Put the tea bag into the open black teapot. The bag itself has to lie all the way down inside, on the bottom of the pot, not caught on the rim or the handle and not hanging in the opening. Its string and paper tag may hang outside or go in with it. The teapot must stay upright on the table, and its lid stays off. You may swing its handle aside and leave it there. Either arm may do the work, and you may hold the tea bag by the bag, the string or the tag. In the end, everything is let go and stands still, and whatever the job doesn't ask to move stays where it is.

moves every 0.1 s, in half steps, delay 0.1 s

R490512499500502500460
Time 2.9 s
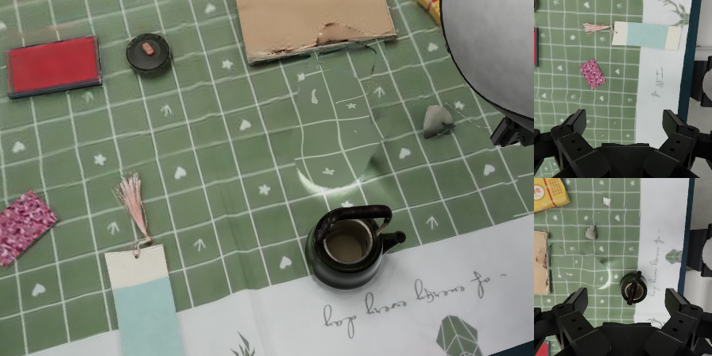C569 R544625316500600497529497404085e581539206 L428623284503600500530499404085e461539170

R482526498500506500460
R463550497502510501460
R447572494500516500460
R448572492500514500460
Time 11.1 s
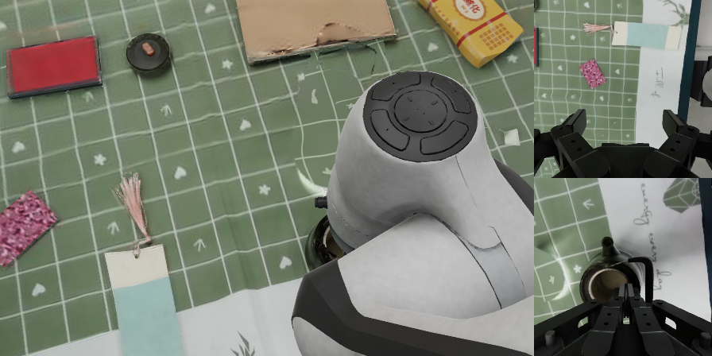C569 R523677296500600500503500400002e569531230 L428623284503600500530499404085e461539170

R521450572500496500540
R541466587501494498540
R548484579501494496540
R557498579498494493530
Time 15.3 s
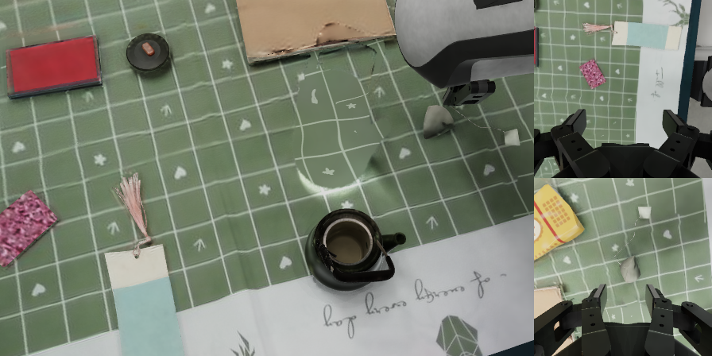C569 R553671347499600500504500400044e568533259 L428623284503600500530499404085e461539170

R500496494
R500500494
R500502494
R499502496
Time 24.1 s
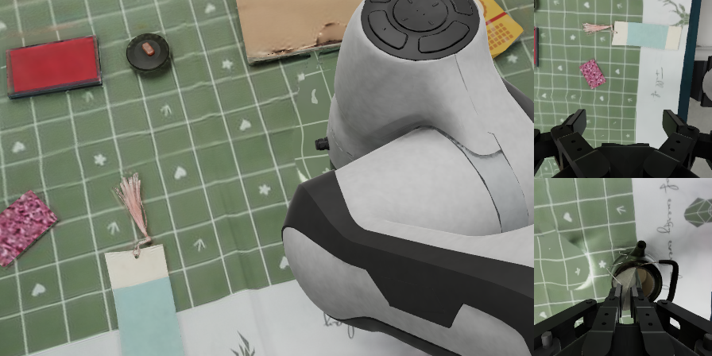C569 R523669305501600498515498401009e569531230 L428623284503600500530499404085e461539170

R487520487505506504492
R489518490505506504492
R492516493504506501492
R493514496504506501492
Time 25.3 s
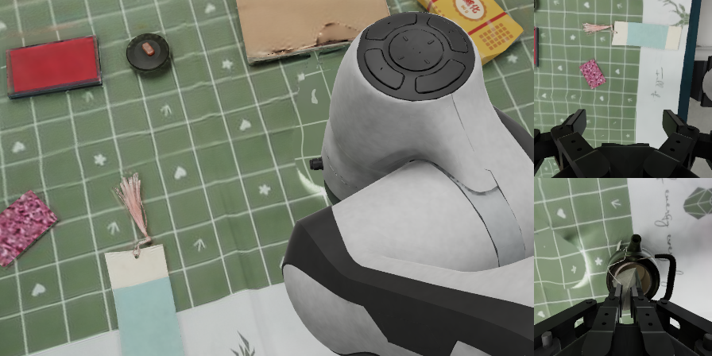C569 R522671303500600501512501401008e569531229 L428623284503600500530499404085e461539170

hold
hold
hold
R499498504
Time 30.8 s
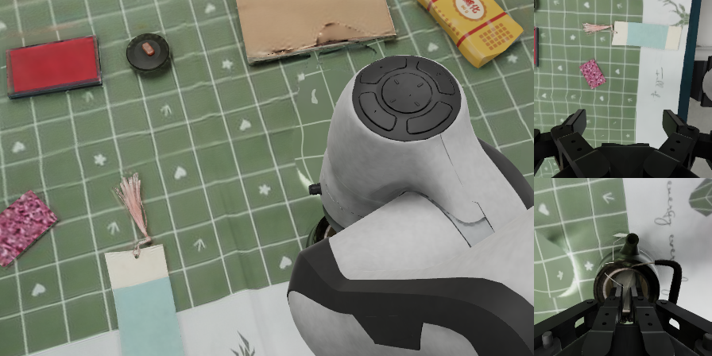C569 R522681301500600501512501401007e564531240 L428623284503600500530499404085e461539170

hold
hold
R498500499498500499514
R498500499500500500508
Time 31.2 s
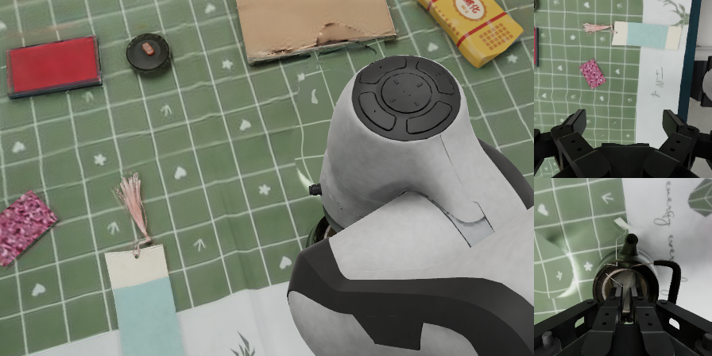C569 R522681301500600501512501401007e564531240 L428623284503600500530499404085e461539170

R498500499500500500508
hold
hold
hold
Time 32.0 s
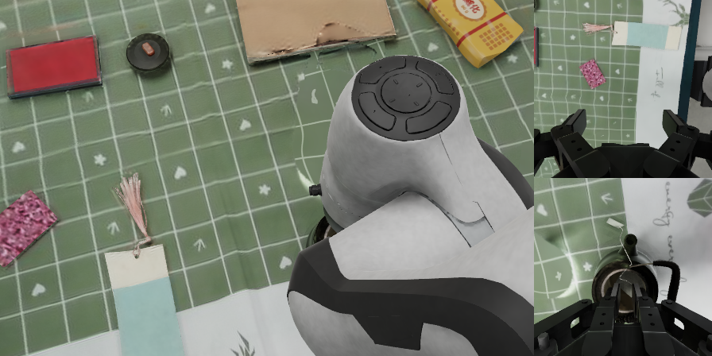C569 R522681301500600500512500401015e564531240 L428623284503600500530499404085e461539170

hold
hold
R497488501
R499476502
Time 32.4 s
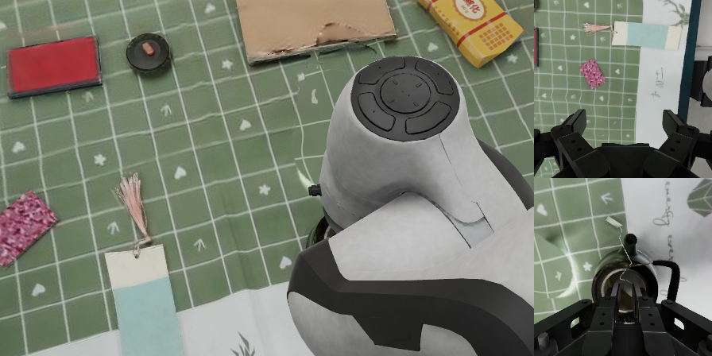C569 R522681301500600500512500401015e564531239 L428623284503600500530499404085e461539170

R499452502
R498430499
R497404501
R496384499
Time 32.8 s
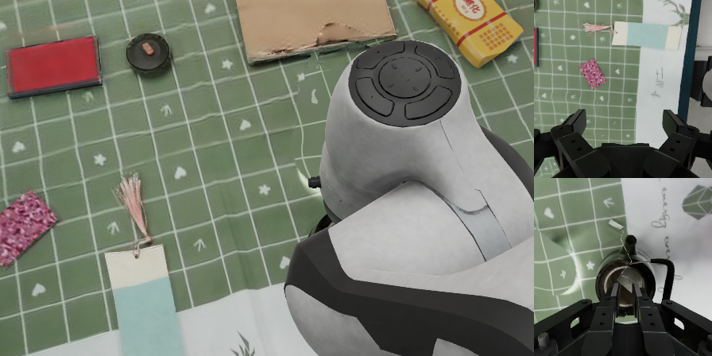C569 R522674301502600500512500401015e568532230 L428623284503600500530499404085e461539170

R496384499500500506540
R497390497500500506540
R496418494499500508540
R496442494498498508540
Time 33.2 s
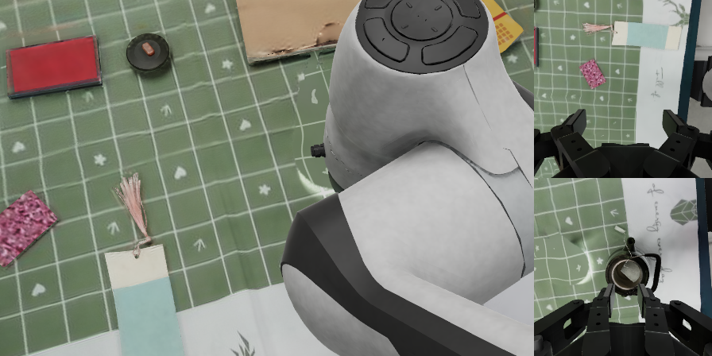C569 R523657302503600502511502401039e576535215 L428623284503600500530499404085e461539170

R494470494496498507540
R491488495494498506535
R491498495494496506524
R489502496494496506512
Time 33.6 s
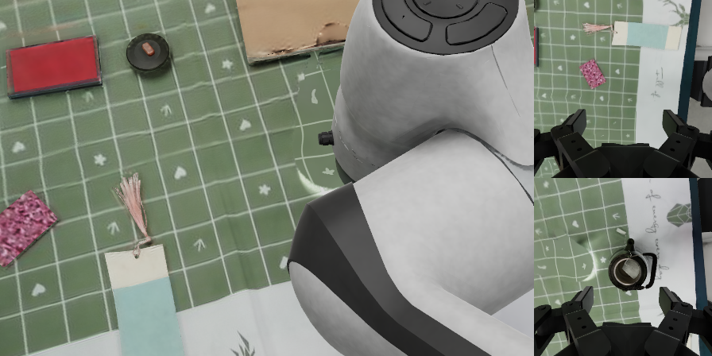C569 R523653301502600503511503401078e579537209 L428623284503600500530499404085e461539170

R489502496494496506500
R489502496494496506500
R490502497494496504500
R490502497494496504500
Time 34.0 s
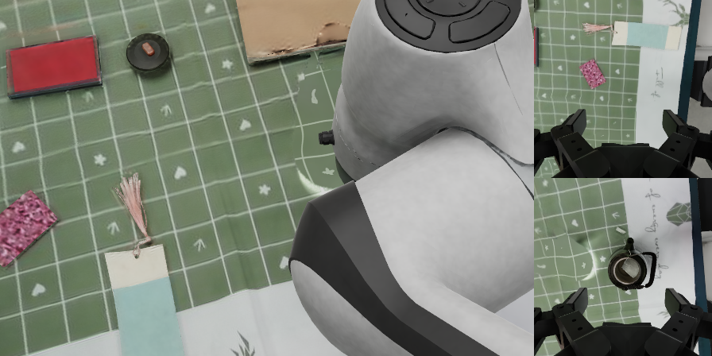C569 R523653301501600503511502401085e579537210 L428623284503600500530499404085e461539170

R492502498495498503500
R492504499
R494504500
R496504501
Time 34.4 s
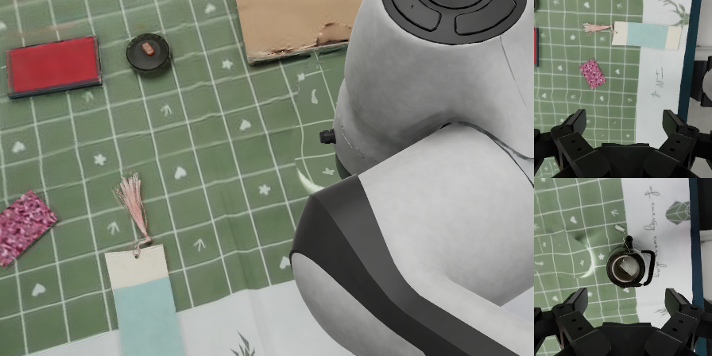C569 R522653301500600501512501401085e580537210 L428623284503600500530499404085e461539170

R497506501
R497504501
hold
hold
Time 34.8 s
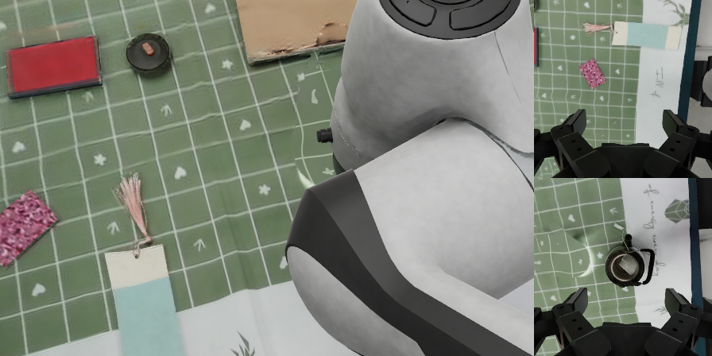C569 R522653301500600500512500401085e579536211 L428623284503600500530499404085e461539170

hold
hold
hold
hold
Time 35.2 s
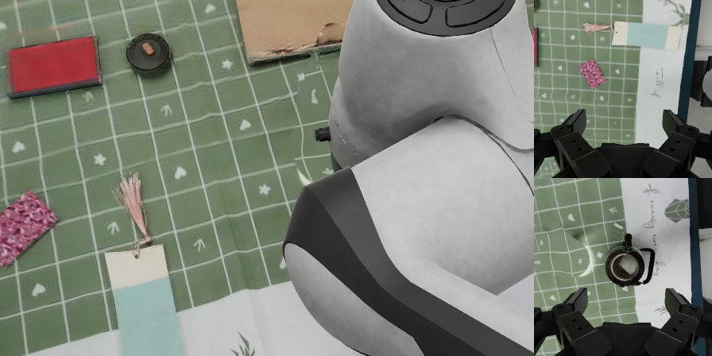C569 R522653301500600500512500401085e579536212 L428623284503600500530499404085e461539170

hold
hold
hold
hold
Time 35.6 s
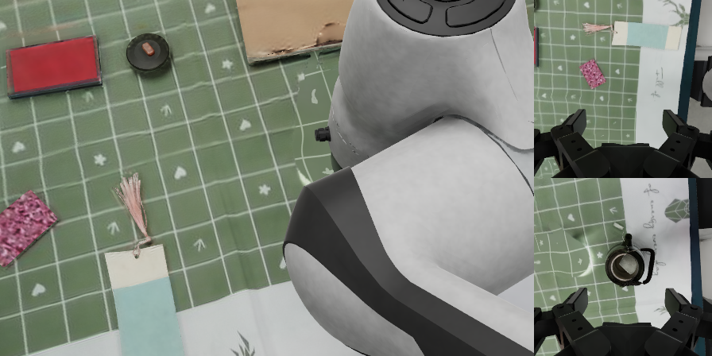C569 R522653301500600500512500401085e579536212 L428623284503600500530499404085e461539170

hold
hold
hold
hold
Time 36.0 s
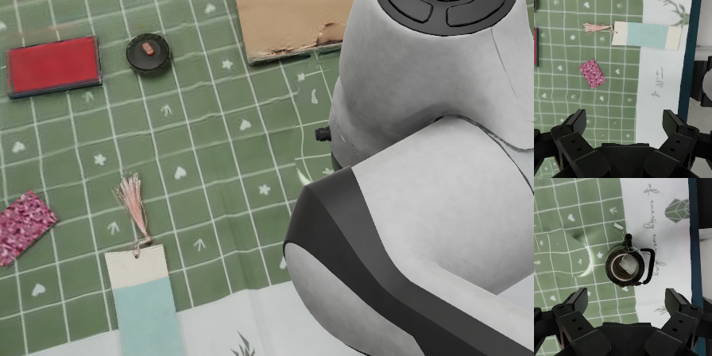C569 R522653301500600500512500401085e579536212 L428623284503600500530499404085e461539170

hold
hold
hold
hold
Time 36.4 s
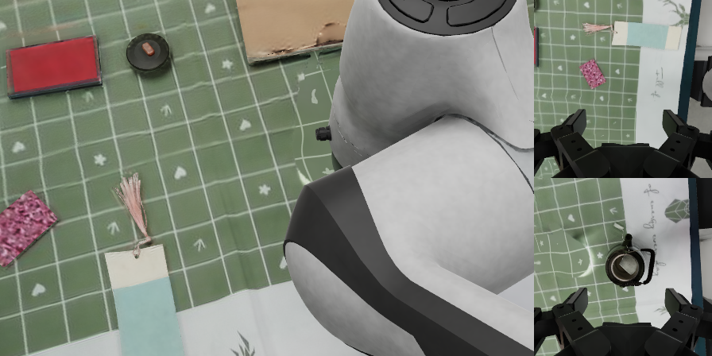C569 R522653301500600500512500401085e579536212 L428623284503600500530499404085e461539170

done
